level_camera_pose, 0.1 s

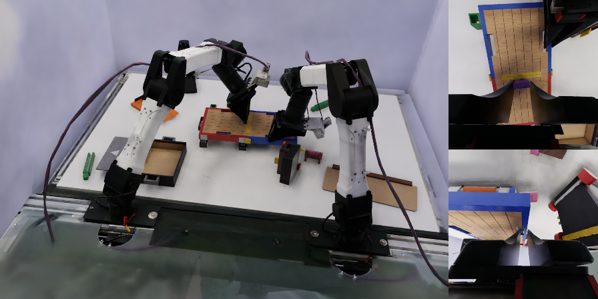R 160 802 1040, -20 98 4, -10 2 -99, 15. L 76 769 1127, 62 77 -17, -19 -7 -98, 34. Camera 863, 0 63 77, 100 0 0
R540700510480598504490502401015 L519692532562577483481493402034

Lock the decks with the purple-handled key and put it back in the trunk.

R543696508482598503490501401015 L519684532562577484482494402018
